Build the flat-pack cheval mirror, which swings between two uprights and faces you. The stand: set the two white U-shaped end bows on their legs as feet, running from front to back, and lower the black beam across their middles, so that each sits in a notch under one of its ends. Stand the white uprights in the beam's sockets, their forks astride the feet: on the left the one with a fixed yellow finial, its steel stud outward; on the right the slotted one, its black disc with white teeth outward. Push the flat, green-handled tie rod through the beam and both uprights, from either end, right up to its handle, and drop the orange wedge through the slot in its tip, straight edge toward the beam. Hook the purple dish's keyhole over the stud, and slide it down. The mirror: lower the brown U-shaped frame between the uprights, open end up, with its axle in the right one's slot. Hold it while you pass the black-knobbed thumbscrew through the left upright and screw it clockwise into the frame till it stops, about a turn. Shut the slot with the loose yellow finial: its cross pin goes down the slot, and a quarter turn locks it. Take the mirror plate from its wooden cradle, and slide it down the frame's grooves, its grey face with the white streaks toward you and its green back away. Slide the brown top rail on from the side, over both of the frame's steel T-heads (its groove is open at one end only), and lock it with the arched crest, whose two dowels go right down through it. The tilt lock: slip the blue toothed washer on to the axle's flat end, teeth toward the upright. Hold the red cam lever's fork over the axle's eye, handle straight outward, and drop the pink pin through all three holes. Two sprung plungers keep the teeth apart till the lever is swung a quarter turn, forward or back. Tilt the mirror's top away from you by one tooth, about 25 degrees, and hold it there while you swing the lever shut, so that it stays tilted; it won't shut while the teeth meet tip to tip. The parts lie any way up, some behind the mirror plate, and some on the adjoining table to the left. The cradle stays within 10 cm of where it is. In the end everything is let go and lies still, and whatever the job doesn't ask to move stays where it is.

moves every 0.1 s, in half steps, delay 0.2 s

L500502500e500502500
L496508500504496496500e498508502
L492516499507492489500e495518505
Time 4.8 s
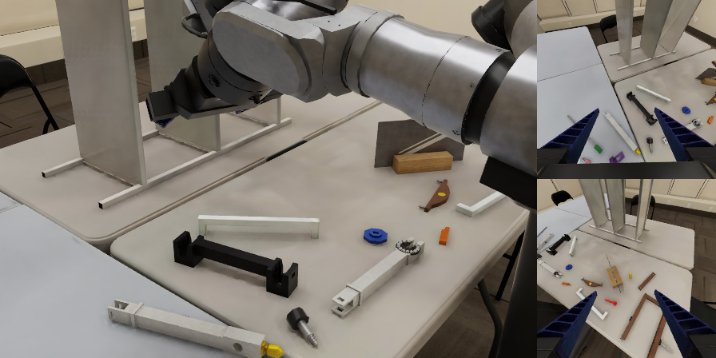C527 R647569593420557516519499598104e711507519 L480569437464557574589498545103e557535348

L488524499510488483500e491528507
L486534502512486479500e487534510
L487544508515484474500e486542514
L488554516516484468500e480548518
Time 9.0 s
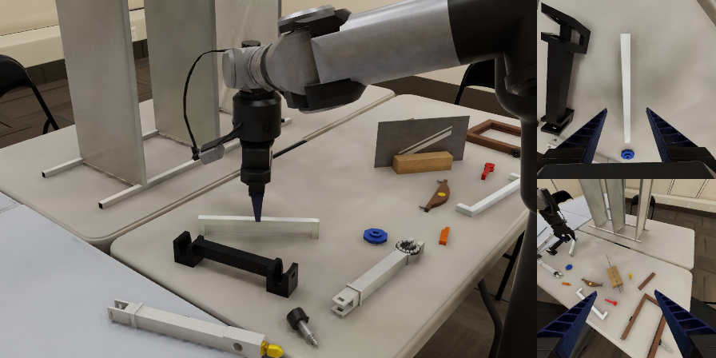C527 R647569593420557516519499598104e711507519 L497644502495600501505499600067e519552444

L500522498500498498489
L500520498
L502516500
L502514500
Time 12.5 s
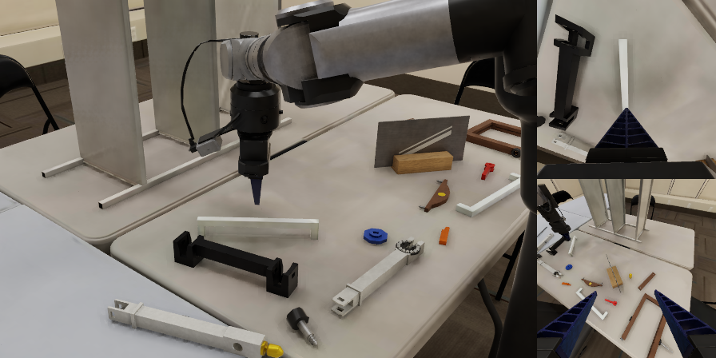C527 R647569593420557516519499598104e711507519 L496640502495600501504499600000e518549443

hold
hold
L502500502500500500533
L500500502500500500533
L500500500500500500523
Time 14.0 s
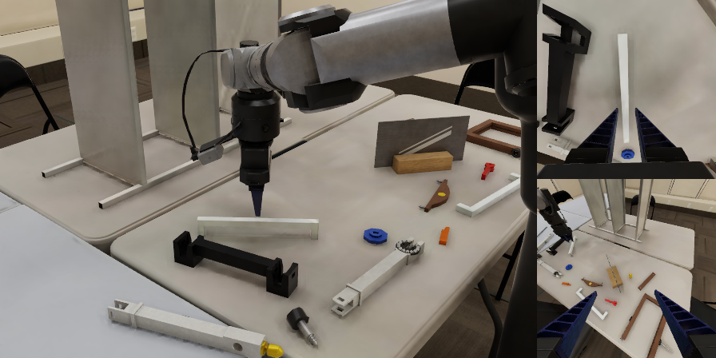C527 R647569593420557516519499598104e711507519 L497644502496600501504499600033e519552444

L499520494
L500518496
L500518496
L500512496
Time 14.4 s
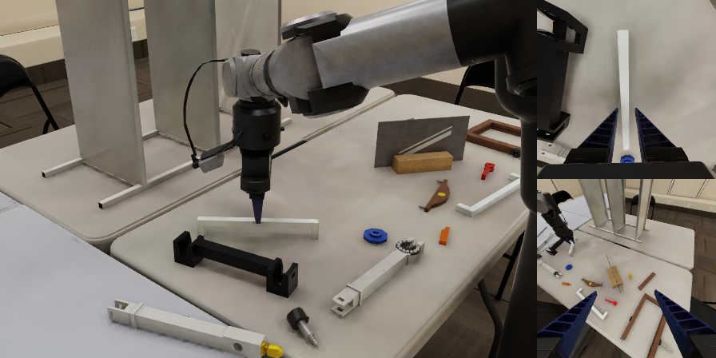C527 R647569593420557516519499598104e711507519 L497648502495600502504499600033e520553445

L498510496
L498512496
L500514496
L500514496
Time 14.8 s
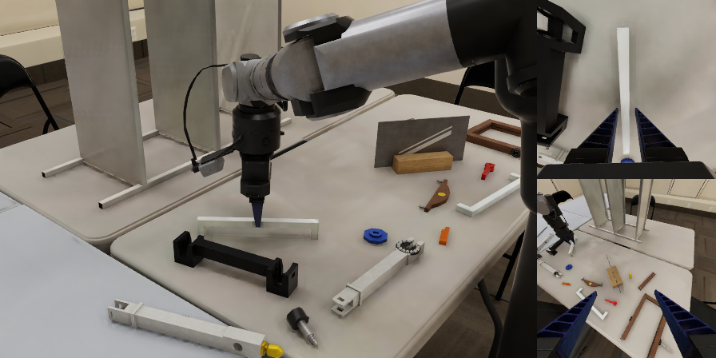C527 R647569593420557516519499598104e711507519 L497650502495600501504499600033e521555445

L500512496
L500508496498500500467
L500506496498500500467
L500504498500500500482
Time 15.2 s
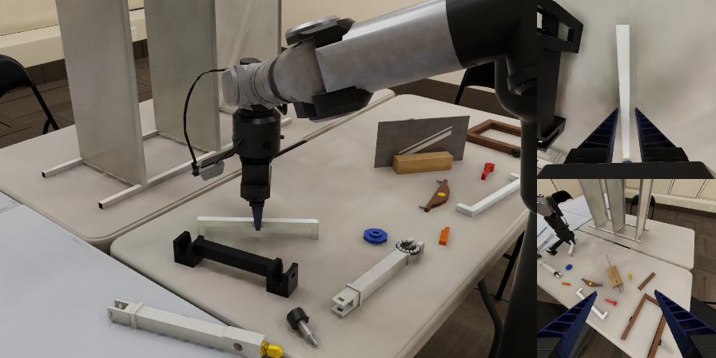C527 R647569593420557516519499598104e711507519 L497652502495600501503499600026e522555446

L500502498500500500487
L500502498500500500487
L500502496500500500487
L500502496
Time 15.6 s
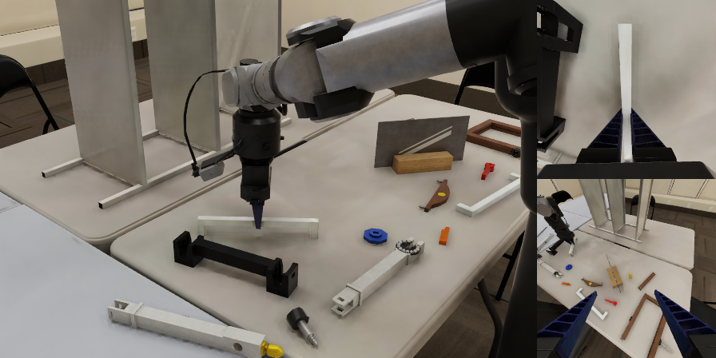C527 R647569593420557516519499598104e711507519 L497652502495600501503499600014e522556447

hold
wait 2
L500478498
L500452498
L498436504
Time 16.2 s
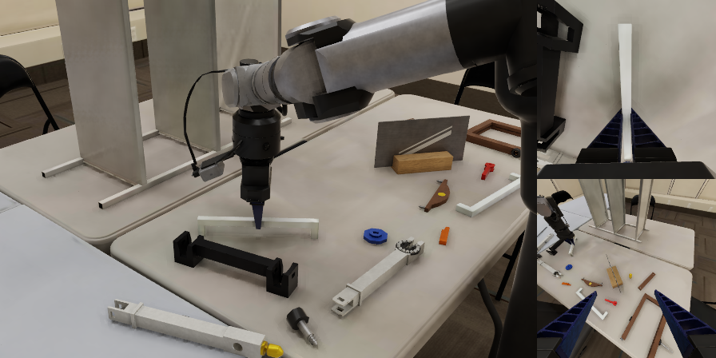C527 R647569593420557516519499598104e711507519 L497652501495600501503499600015e521555446

L501436508
L501462506
L501486506
L502498502
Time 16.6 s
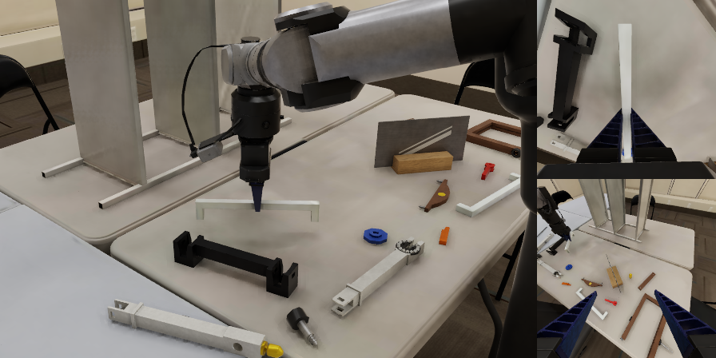C527 R647569593420557516519499598104e711507519 L497641501495600501503499600015e517550442

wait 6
L511502505498508500490e502500504
L541512507498530500490e504506504
L582524511498556502490e504514498
L609534505498572500490e505518495
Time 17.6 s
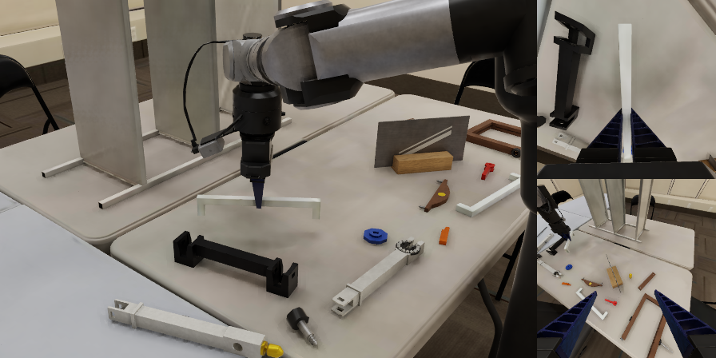C527 R647569593420557516519499598104e711507519 L499641501495600501509500600015e517550442

L623534500498576498490e506520497
L608526493500564498490e506516497
L576518493502542496490e504512496
L530508495500516498490e502506498
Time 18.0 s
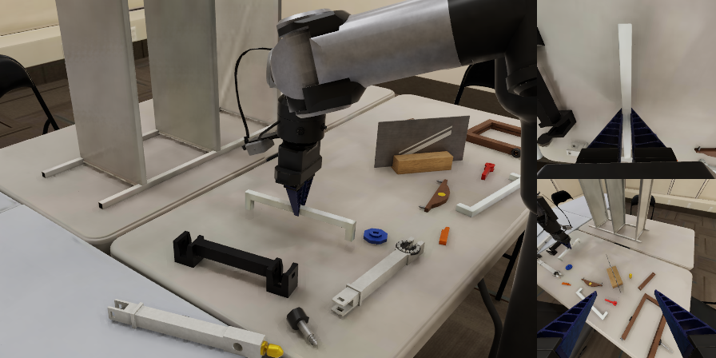C527 R647569593420557516519499598104e711507519 L517645503494600502550501586014e518552442

L506504497
hold
hold
hold
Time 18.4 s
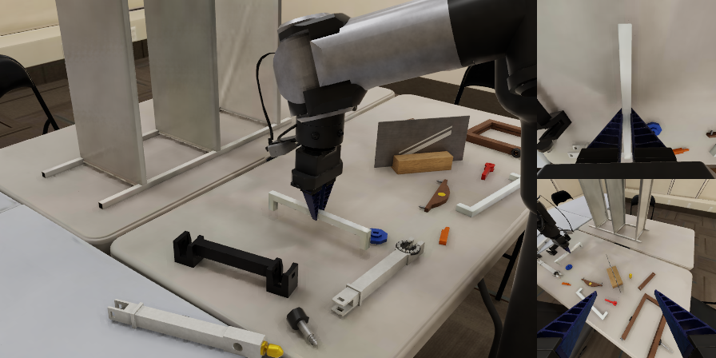C527 R647569593420557516519499598104e711507519 L526647502497600503565500576014e518554441

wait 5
L500504498
L500508498
L500510500
L502508500
L502508500
L502508500
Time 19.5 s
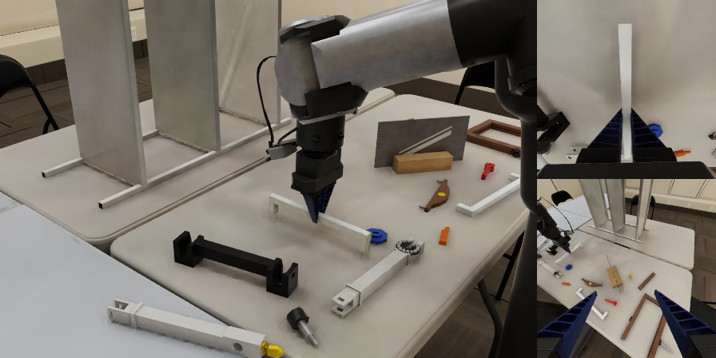C527 R647569593420557516519499598104e711507519 L526649502496600503565500576014e519555442

L500508500
L500510500
L500508502
L500508500
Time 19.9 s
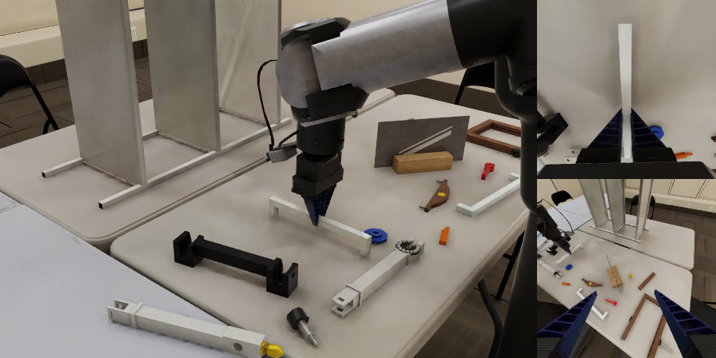C527 R647569593420557516519499598104e711507519 L526651501496600503565500576014e519555442

L500508500
L500508500
hold
L500500500
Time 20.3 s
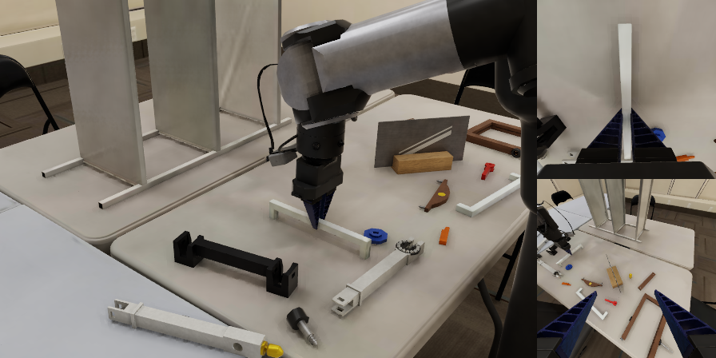C527 R647569593420557516519499598104e711507519 L526652501496600503565500576014e520556442

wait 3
L500500500500500500516
L500500500500500500516
L500500500500500500512
hold
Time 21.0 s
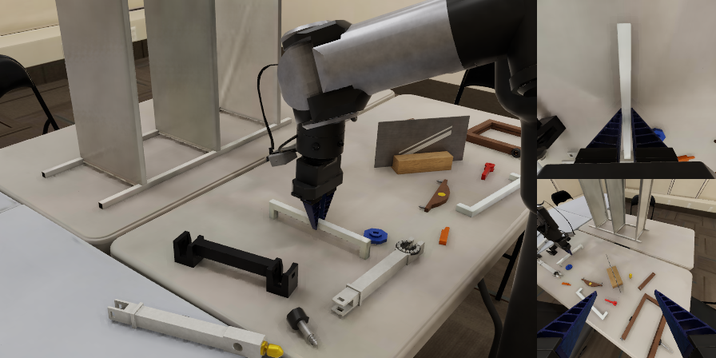C527 R647569593420557516519499598104e711507519 L526652502496600503565500576017e520556442

hold
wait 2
L500480500
L502460500
L500448504
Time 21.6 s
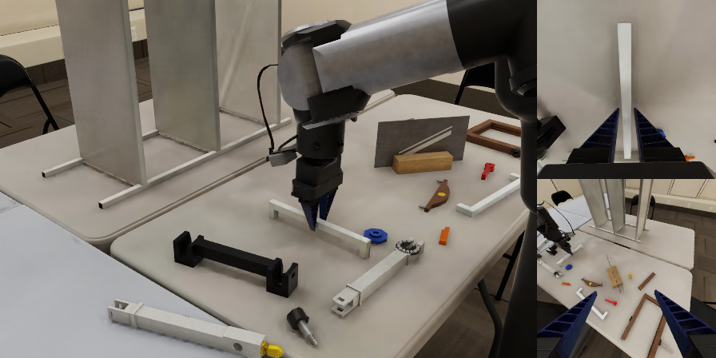C527 R647569593420557516519499598104e711507519 L526652501497600503565500576029e519556442

L502448504
L500468502
L500488502
hold
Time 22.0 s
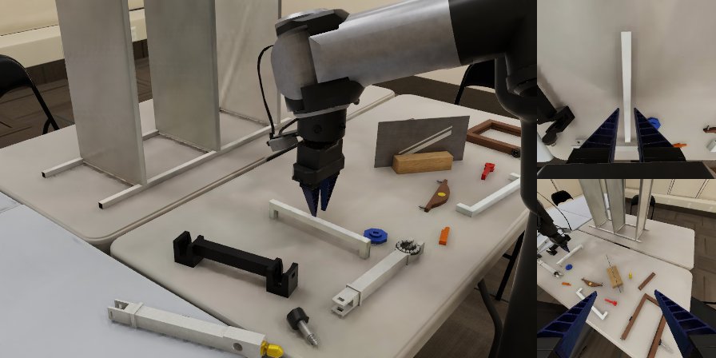C527 R647569593420557516519499598104e711507519 L527643501496600503565500576029e517552441

hold
R502504500e500500500
R510512497504496496500e502504496
R521526491509494489500e505506491
R531538488513492486500e508510485
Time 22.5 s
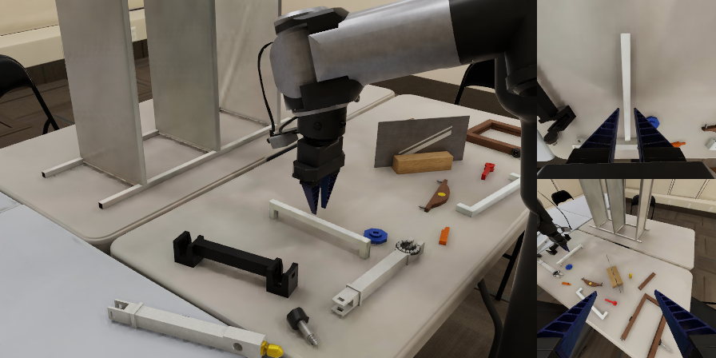C527 R647570593420558516518498598104e711507518 L527643501496600503565500576029e517551440

R536550482516486482500e510514483
R544560479520482480500e512518479
R547566474521480477500e511522477
R553574470521476473500e513526472
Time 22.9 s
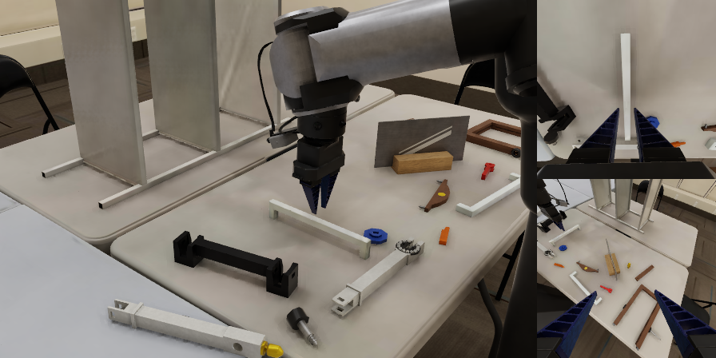C527 R655579590426566516508486599104e713510515 L527643501496600503565500576029e517551440

R552578466523472473500e513530472
R552584462525468473500e512532468
R549588458525462471500e512536468
R543586457525458471500e510542469
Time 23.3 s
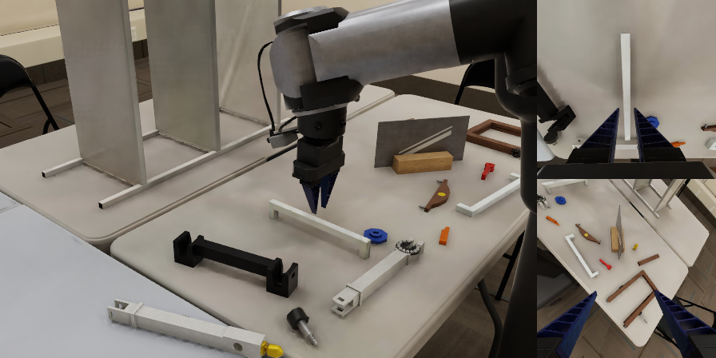C527 R665593585436576515488471595104e715514511 L527643501496600503565500576029e517551440

R535586456525454471500e508544467
R527586455525452473500e506546467
R517582456525448475500e504550465
R507580457525446475500e500552468
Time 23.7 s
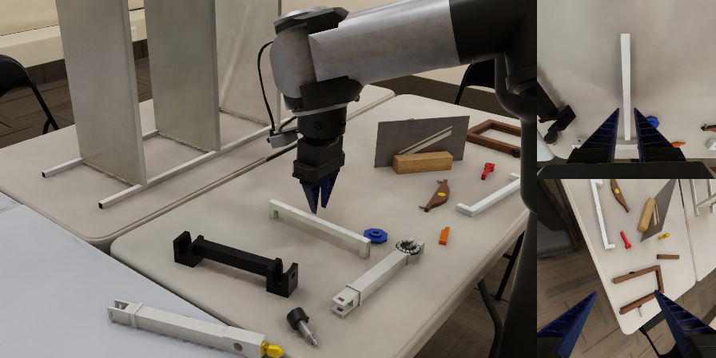C527 R676612576451586513451461578104e718522504 L527643501496600503565500576029e517551440

R494576462526444479500e498554470
R482570466526442481500e495554470
R472564471526442481500e493554473
R461556474526442483500e489554473
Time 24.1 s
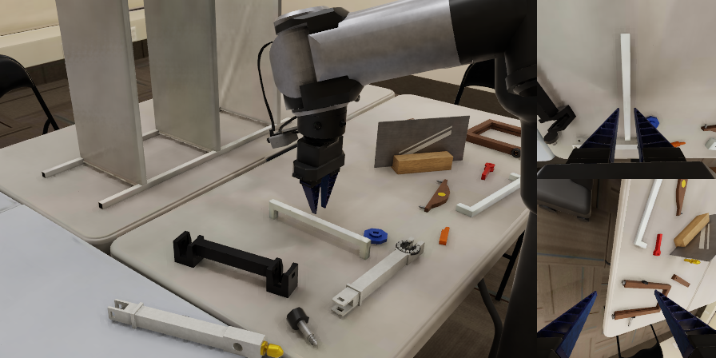C527 R679631566465593514415463537104e718534496 L527643501496600503565500576029e517551440

R453548479526444485500e487552475
R446542484527446487500e485550478
R438534489527448489500e484548480
R437524493527452489500e482544482
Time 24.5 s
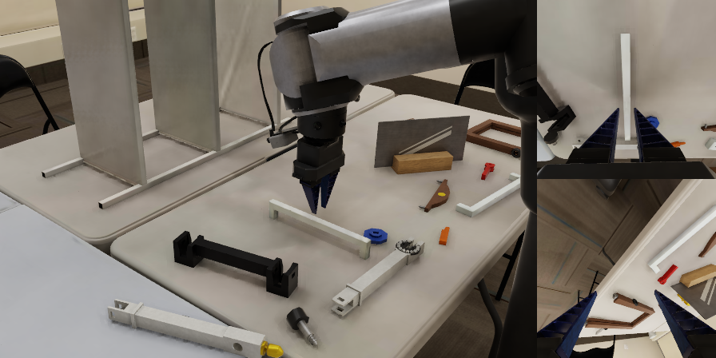C527 R673643562472594519404474489104e715545490 L527643501496600503565500576029e517551440

R437518495525456491500e482540484
R437512497523460493500e482536486
R444506501521466493500e484532488
R450502500517472494500e485526490
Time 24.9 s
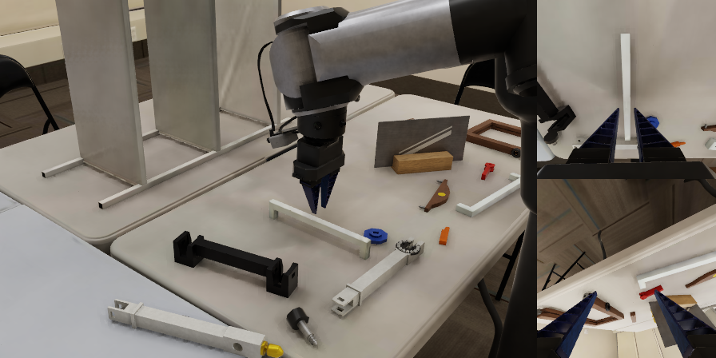C527 R661648560472592528413488452104e712553486 L527643501496600503565500576029e517551440

R458500501516478496500e489522493
R468500500512484499500e491514495
R480500500506492499500e494510497
R490498501e498506500
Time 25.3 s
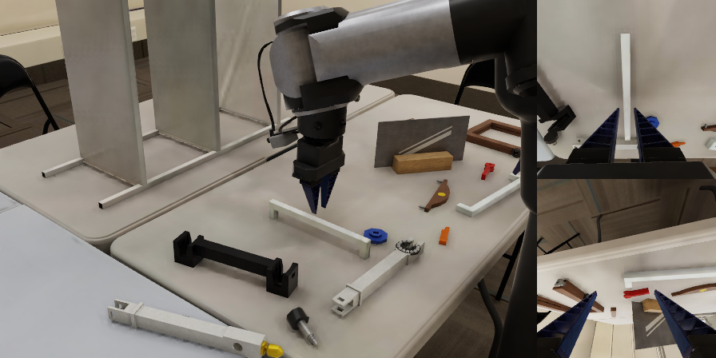C527 R653649561471590533423498437104e709558484 L527643501496600503565500576029e517551440

R496498498
R498500498
hold
hold
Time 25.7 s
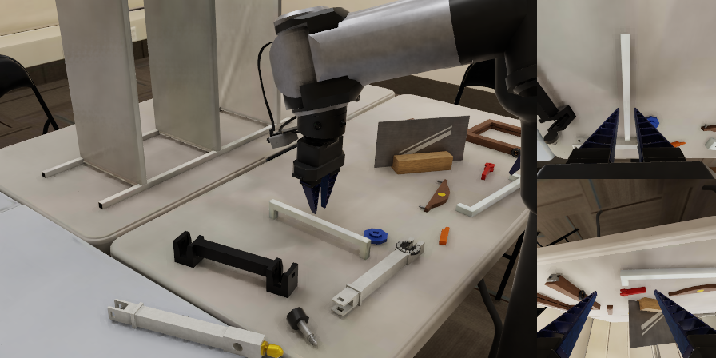C527 R650648561470589535425500434104e709559484 L527643501496600503565500576029e517551440

R496508502500498502466
R495514507502498504466
R499512508502500502480
R499512506500500502463
R497512506502498502466
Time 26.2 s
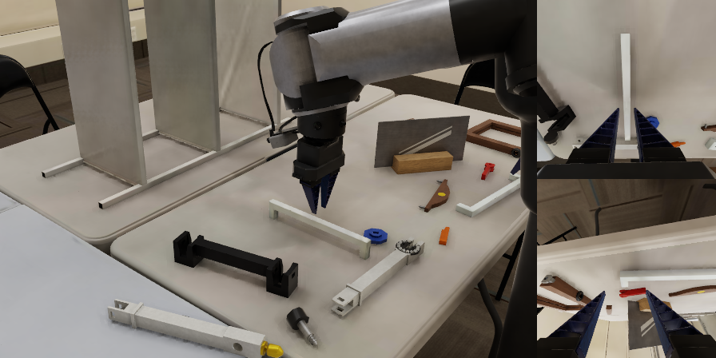C527 R650650562468588535426500433072e709560485 L527643501496600503565500576029e517551440

R497514506502498502480
R496510504
R498508504
R496508504
